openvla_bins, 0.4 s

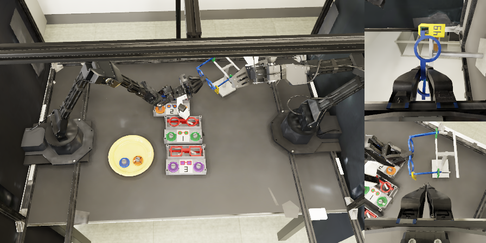R 202 -168 1186, -36 -10 93, 85 -45 28, 0. L 91 -173 1313, 91 -41 1, 17 40 90, 7. Camera 1175, 0 -52 -86

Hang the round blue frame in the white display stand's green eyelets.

128 128 128 128 128 128 0 136 122 130 130 129 128 0
